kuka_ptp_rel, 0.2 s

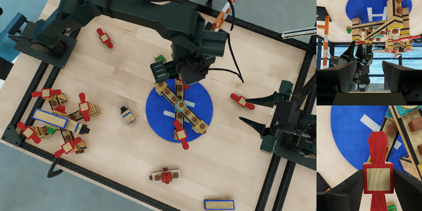R joints 12 134 123 -72 12 57, -53 21 116, 18 17 -97, 68 -73 0, 31. L joints 1 25 25 -28 0 0, 1 223 198, 0 -88 -48, 100 0 0, 49. Camera 158 31 766, -14 -7 -99, -38 93 -1

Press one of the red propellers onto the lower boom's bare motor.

R: PTP_REL {A1 -0.02, A2 0.05, A3 0.11, A4 -0.10, A5 -0.05, A6 -0.43}
R: GRIP(20.0)
L: GRIP(49.0)
